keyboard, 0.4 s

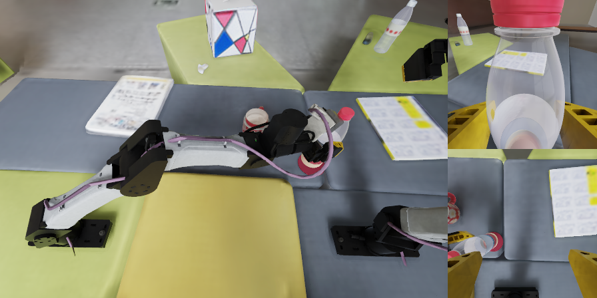R 436 255 344, 1 89 45, 100 0 -2, 94. L 289 422 318, 94 15 30, 31 -2 -95, 65. Camera 573, -1 84 55, 100 1 0

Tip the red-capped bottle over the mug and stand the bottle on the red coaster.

L> a1 f1 x41
